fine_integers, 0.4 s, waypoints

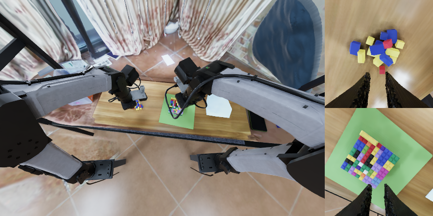R 280 -148 99, 16 5 -99, 34 -94 1, 19. L 311 131 32, 2 -1 -100, -93 -36 -2, 23. Camera 60 -23 555, 40 -4 -92, -5 -100 2
27953,-14813,9933,-30606,-5412,-2571,1949,31127,13058,3157,-25889,17691,-393,2327

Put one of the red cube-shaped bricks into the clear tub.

27951,-14809,9944,-30601,-5396,-2553,1926,30381,13476,1499,-25997,17601,-53,2282
